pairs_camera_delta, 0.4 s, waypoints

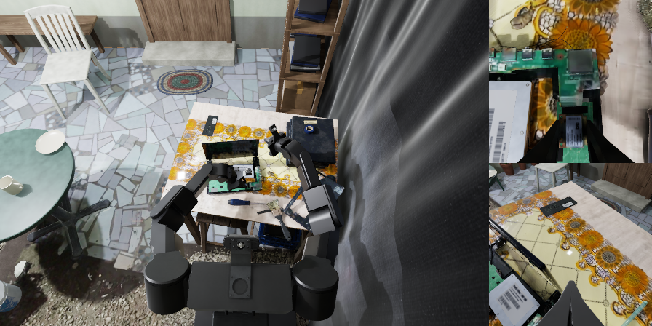R 99 -104 1317, -59 -29 75, 72 -60 34, 0. L -2 103 1374, 59 37 72, 6 86 -50, 25. Camera 1265, -2 -51 -86

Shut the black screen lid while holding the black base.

R: position x=-1 y=-2 z=+0 rotation rx=-0.1 ry=-0.1 rz=+0.1 | L: position x=+0 y=-2 z=-2 rotation rx=+0.2 ry=+0.1 rz=+0.0 grip=+14
